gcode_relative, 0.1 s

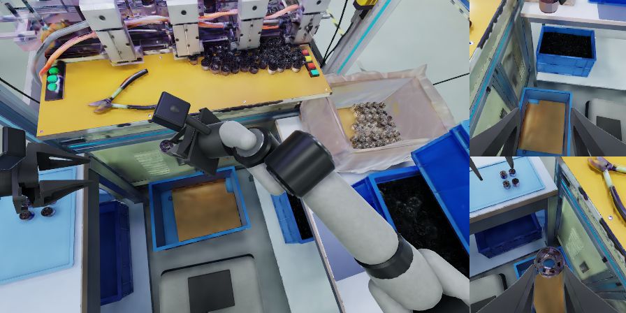R 456 12 268, 27 74 -61, 94 -34 0, 24. L 434 178 253, 17 -83 -53, -98 -20 1, 43. Camera 268 -40 652, 37 -14 -92, -16 -98 9

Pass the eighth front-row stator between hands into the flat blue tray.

T1 G91 G1 X-0.6 Y6.4 Z-0.6 A0.0 B-0.4 C2.5 S18.7
T2 G91 G1 X0.2 Y-6.2 Z0.4 A0.1 B0.1 C-2.4 S42.2
